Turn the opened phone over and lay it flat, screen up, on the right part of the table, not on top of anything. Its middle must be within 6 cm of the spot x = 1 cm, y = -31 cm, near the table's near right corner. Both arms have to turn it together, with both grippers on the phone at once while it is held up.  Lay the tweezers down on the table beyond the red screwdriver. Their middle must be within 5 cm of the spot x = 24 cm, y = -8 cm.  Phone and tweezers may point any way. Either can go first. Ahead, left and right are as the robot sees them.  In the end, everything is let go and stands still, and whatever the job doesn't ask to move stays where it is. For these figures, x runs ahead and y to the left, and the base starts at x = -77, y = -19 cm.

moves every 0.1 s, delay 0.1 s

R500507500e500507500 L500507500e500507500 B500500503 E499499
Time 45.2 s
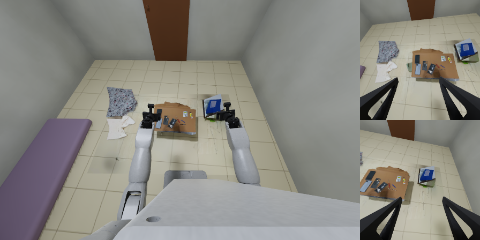C563 R588681361507560579599484503089e582654209 L443686360493563578599511500089e453654209 E500562

R499515500e499514500 L501515499e501514500
R499521500e499520501 L501522499e501520500
R499523500e499523501 L501524500e501522500
R500523500e500523500 L500524500e501523500
R500523500e500523500 L501523500e501523500
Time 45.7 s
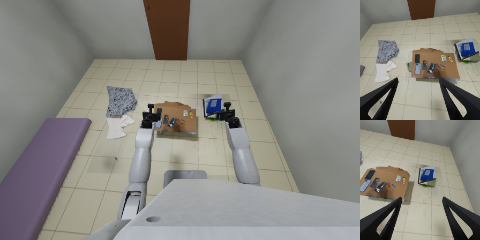C563 R588681361507560580599484503089e582653209 L443686360493563578599511500089e453654209 E500562

R500523500e500523501 L501524499e501523500
R500523500e500523500 L500524499e501523499
R500523500e500523501 L500524500e500523500
R500523501e500523501 L501524500e500523500
R500523500e500523501 L501524499e501523500
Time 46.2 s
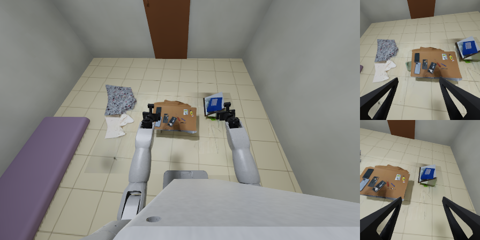C563 R588681361507560580599484503089e582653209 L443686360493563578599511500089e453654209 E500562

R500523500e500523500 L501524499e501523499
R500523500e500523500 L501524500e501523500
R500523500e500523500 L500523500e500523500
R500523500e500523500 L501524499e501523500
R500522500e500523500 L500524499e501523499
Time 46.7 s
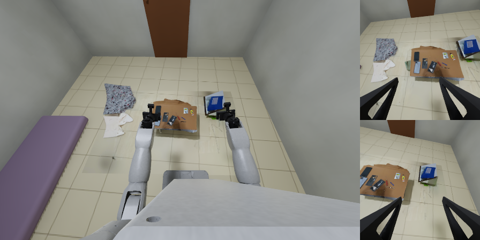C563 R588681361507560580599484503089e582653209 L443686360493563578599511500089e453654209 E500562

R500522500e500523500 L501524500e501523500
R500523500e500523500 L501524500e500523500
R500523500e500522500 L500524500e500522500
R500523500e500522500 L500524499e501522500
R500523500e500523500 L501523499e501523500
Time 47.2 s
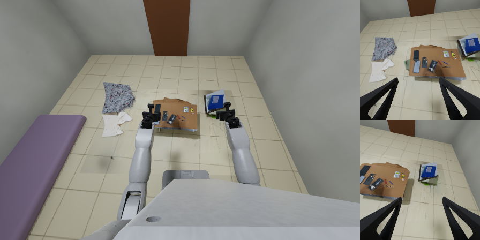C563 R588681361507560580599484503089e582653209 L443686360493563578599511500089e453654209 E500562

R500523500e500523500 L501523500e501523500
R500523500e500523500 L501524500e501523500
R500523500e500523500 L501524500e501523500
R500523500e500523500 L501524499e501523499
R500523500e500523500 L500524499e500523500
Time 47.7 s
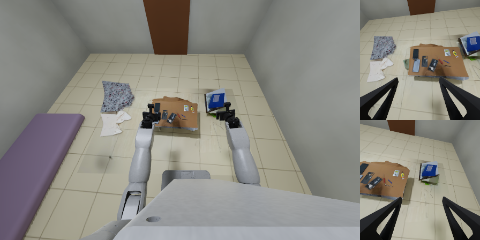C563 R588681361507560580599484503089e582653209 L443686360493563578599511500089e453654209 E500562

R500523500e500523500 L500523500e500523500
R500523500e500523500 L500523500e500523500
R500523500e500523500 L501524500e501523500
R500523500e500523500 L501524499e501523500
R500523500e500523500 L501523500e501523500
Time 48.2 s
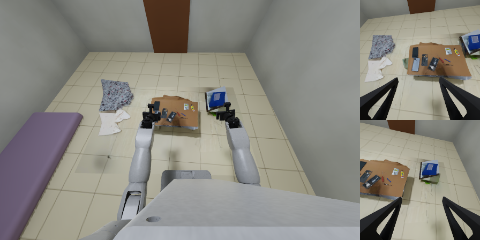C563 R588681361507560580599484503089e582653209 L443686360493563578599511500089e453654209 E500562

R500523500e500523500 L500523500e500523500
R500523500e500523500 L500524500e500523500
R500523500e500523500 L500524499e500523499
R500523500e500523500 L500523499e501523500
R500523500e500522500 L500523500e501523500
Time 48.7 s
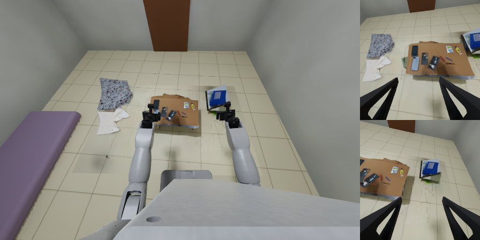C563 R588681361507560580599484503089e582653209 L443686360493563578599511500089e453654209 E500562

R500523500e500522500 L501524500e500522500
R500523500e500523500 L501523500e500523500
R500523500e500523500 L500523500e500523500
R500523500e500523500 L500523500e501523500
R500522500e500523500 L500524499e501523500
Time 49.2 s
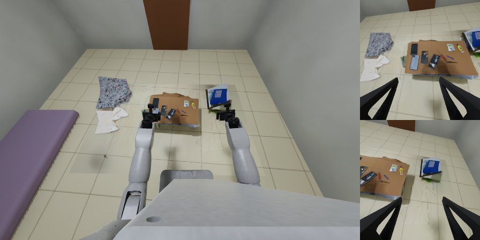C563 R588681361507560579599484503089e582653209 L443686360493563578599511500089e453654209 E500562

R500522500e500523500 L501524499e500523500
R500523500e500523500 L501524500e500523500
R500523500e500523500 L500523500e500523500
R500523500e500523500 L501523500e501523500
R500523500e500523500 L501524500e501523500
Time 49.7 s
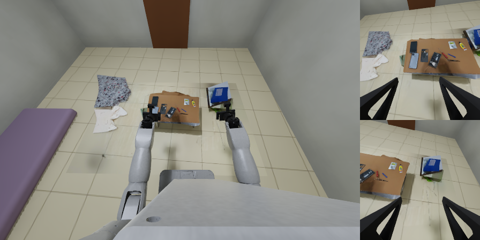C563 R588681361507560579599484503089e582653209 L443686360493563578599511500089e453654209 E500562

R500522500e500523500 L501524500e501523500
R500522500e500523500 L500523499e500523499
R500523501e500523500 L500523499e500523499
R500523500e500523500 L500523500e500523500
R500523500e500522500 L500523500e501522500
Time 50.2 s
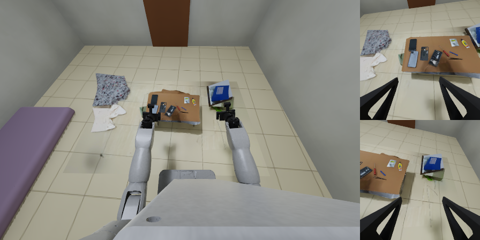C563 R588681361507560579599484503089e582653209 L443686360493563578599511500089e453654209 E500562

R500523500e500522500 L501524500e501522500
R500522500e499523500 L501524499e500523500
R500523500e499523500 L500523499e500523499
R500517500e500517500 L500518500e500517500
R500510500e500511500 L501512500e501511500
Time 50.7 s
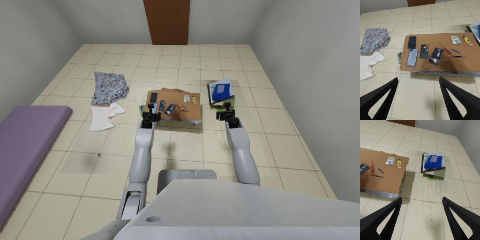C563 R588681361507560579599484503089e582653209 L443686360493563578599511500089e453653209 E500562

R500506500e500507500 L501506500e501507500
R501504500e500506500 L501505500e500506500
R501505500e500507500 L500505500e500507500
R500505501e500507500 L500506500e500507500
R500505500e500506500 L501506499e501506499
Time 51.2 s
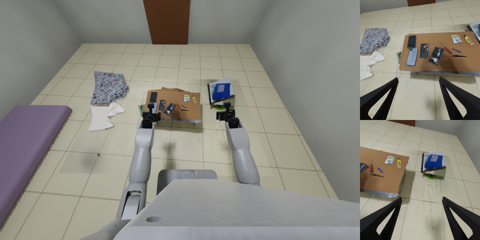C563 R588681361507560579599484503089e582653209 L443686360493563578599511500089e453654209 E500562

R500504500e500506500 L500505499e500506499
R500505500e500507500 L500505500e500507500
R501505500e500507500 L500506500e500507500
R500505500e500506500 L501506500e501506500
R500504500e500506500 L501505499e501506500
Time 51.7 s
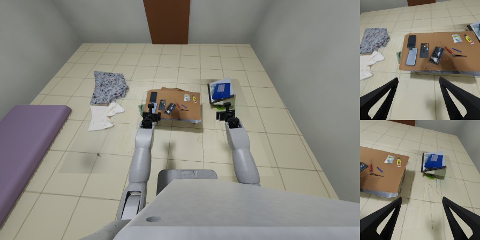C563 R588681361507560579599484503089e582653209 L443686360493563578599511500089e453654209 E500562

R500504500e501507500 L501505499e500507500
R500505500e500507500 L500506500e500507500
R500505500e500506500 L500506500e500506500
R501505500e500506500 L501505500e500506500
R501504500e500507500 L501505500e500507500
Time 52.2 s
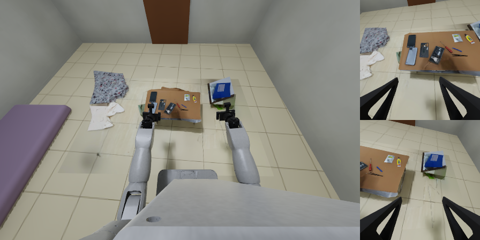C563 R588681361507560579599484503089e582653209 L443686360493563578599511500089e453654209 E500562

R500504500e500506500 L500505499e501506500
R500503500e500503500 L500504499e501503500
Re500503500 L501503500e500503500
Re500502500 L501502500e500502500
Re500502500 Le500502500
L500503499
L500503499
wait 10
B505501500
B510501500
B515502501
B518502501
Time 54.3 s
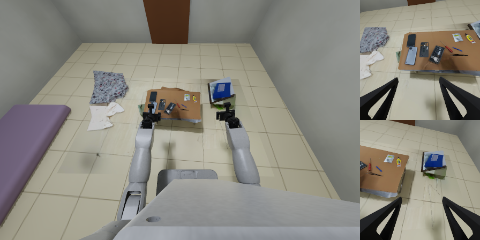C563 R588681361507560579599484503089e582653209 L443686359493563578599511500089e453654209 E500562

B519503501
B520503501
B520503501
B520503501
B520503501
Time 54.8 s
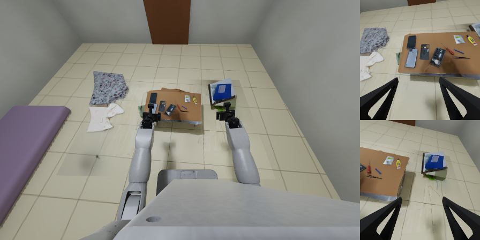C563 R588681361507560579599484503089e582653209 L443686359493563578599511500089e453654209 E500562

B520503501
B520503501
B520503501
B519503501
B519503501
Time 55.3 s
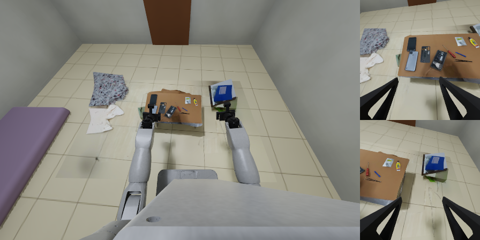C563 R588681361507560579599484503089e582653209 L443686359493563578599511500089e453654209 E500562

B519503501
B520503501
B520503501
B520503501
B520503501
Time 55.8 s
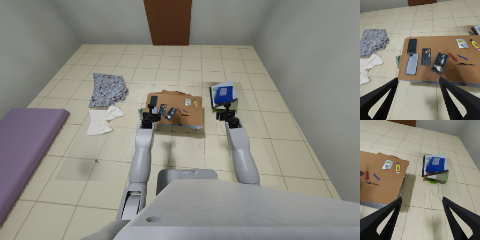C563 R588681361507560579599484503089e582653209 L443686359493563578599511500089e453654209 E500562

B520503501
B520503501
B520503501
B519503501
B519503501
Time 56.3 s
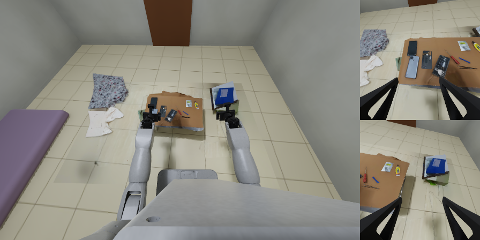C563 R588681361507560579599484503089e582653209 L443686359493563578599511500089e453654209 E500562

B519503501
B520503501
B520503501
B520503500
B520503501
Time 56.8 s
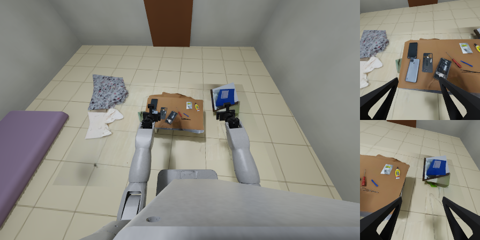C563 R588681361507560579599484503089e582653209 L443686359493563578599511500089e453654209 E500562

B520503501
B520503501
B520503501
B519503501
B519503501
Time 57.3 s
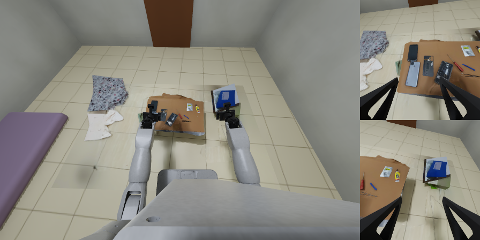C563 R588681361507560579599484503089e582653209 L443686359493563578599511500089e453654209 E500562

B519503501
B520503501
B520503501
B520503501
B520503501
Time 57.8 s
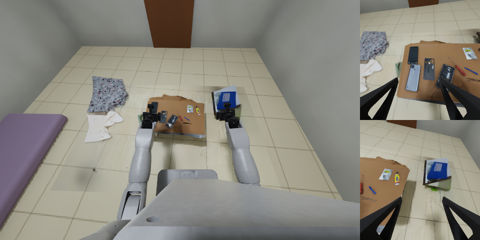C563 R588681361507560579599484503089e582653209 L443686359493563578599511500089e453654209 E500562

B520503501
B520503501
B520504500
B519504501
B519503501
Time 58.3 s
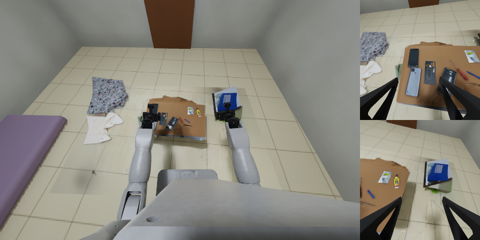C563 R588681361507560579599484503089e582653209 L443686359493563578599511500089e453654209 E500562

B519503501
B520503501
B520503501
B520503501
B520503501
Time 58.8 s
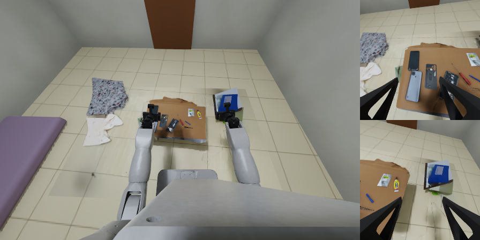C563 R588681361507560579599484503089e582653209 L443686359493563578599511500089e453654209 E500562

B520503501
B520503501
B520503500
B520503501
B520503501
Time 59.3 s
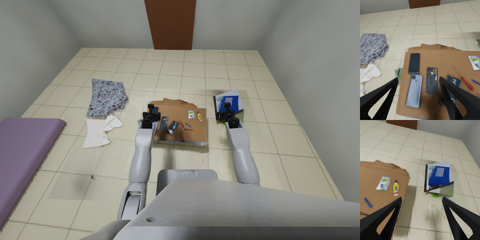C563 R588681361507560579599484503089e582653209 L443686359493563578599511500089e453654209 E500562

B519503501
B519503501
B519503501
B520503501
B520503501
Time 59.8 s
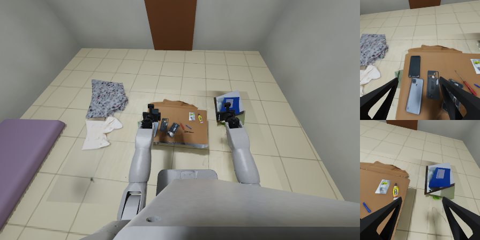C563 R588681361507560579599484503089e582653209 L443686359493563578599511500089e453654209 E500562

B520503501
B520503501
B520503501
B520503501
B520503501
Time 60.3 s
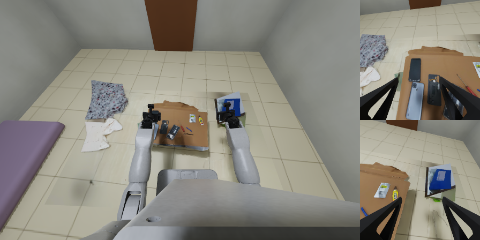C563 R588681361507560579599484503089e582653209 L443686359493563578599511500089e453654209 E500562

B520503501
B519503501
B519503501
B519503501
B520503500
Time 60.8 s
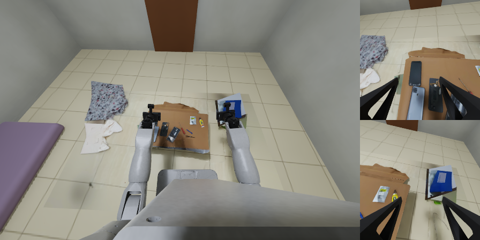C563 R588681361507560579599484503089e582653209 L443686359493563578599511500089e453654209 E500562

B520503501
B520503501
B520503501
B520503501
B520503501
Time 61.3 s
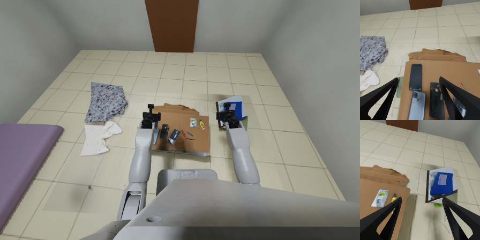C563 R588681361507560579599484503089e582653209 L443686359493563578599511500089e453654208 E500562

B515503500
B510502500
B505502500
hold
hold
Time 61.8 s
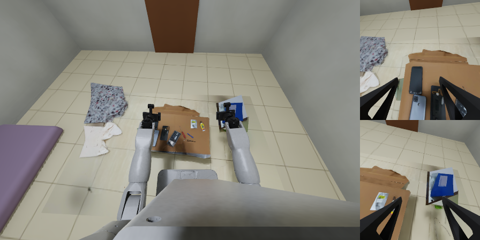C563 R588681361507560579599484503089e583653208 L443686359493563578599511500089e453654209 E500562

hold
R490507493499496500460
R479513486497492499460
R465522475494484498465
R460528468493479497486
R465528467492477496500
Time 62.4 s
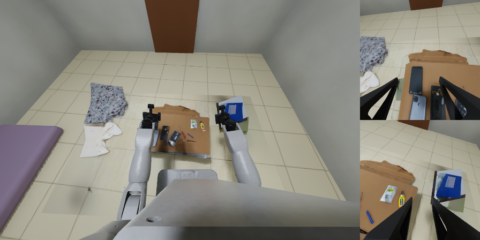C563 R576686355494564577597484520040e587652205 L443686359493563578599511500089e453654209 E500562

R469526470492477496500
R471522474493477496500
R471520476493477496500
R471519478493477496500
R473518481494477496500
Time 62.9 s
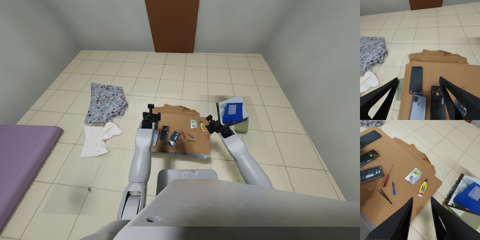C563 R555699338468575558578487561039e605648204 L443686359493563578599511500089e453654209 E500562

R473519481494477496500
R472520480494477496500
R470521480494477496500
R468522480493477496500
R465527479493477497500
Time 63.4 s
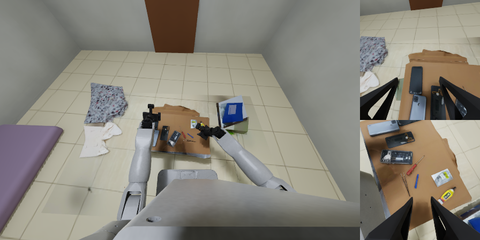C563 R537710324453583529544494590039e614644215 L443686359493563578599511500089e453654209 E500562

R463531480494478497500
R473536487497486498500
R479538494499493500500
R490530498
R496524497
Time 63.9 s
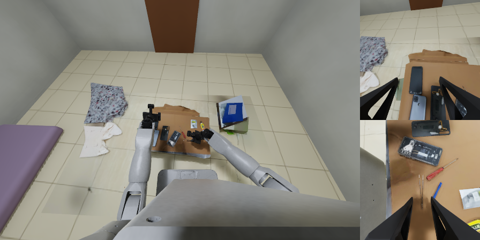C563 R524727315451587509518500598039e610645225 L443686359493563578599511500089e453654209 E500562

R498511501
R499504502
R499501502
R499500502
R499500502
R499501502
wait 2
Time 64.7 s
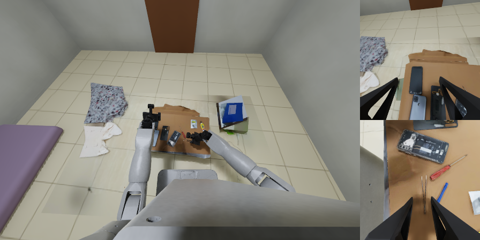C563 R523731314451587509518500598039e608646225 L443686359493563578599511500089e453654209 E500562

hold
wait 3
R499504502
R498507504500499500500
R497511505
R496512505500498500500
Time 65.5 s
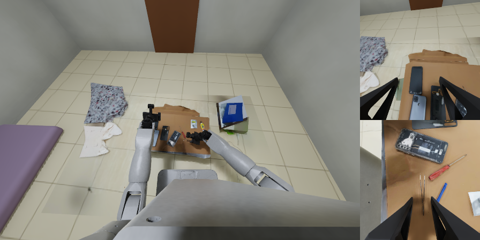C563 R523733316451587509517500598039e606646226 L443686359493563578599511500089e453654209 E500562

R496515501
R496516500
R498514499
R498511498
R498509498
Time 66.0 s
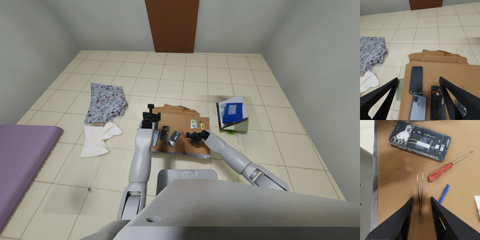C563 R523739317451587508516500599039e603647229 L443686359493563578599511500089e453654209 E500562

R498508498
R498506498
R498505499
R499504499
R498503499
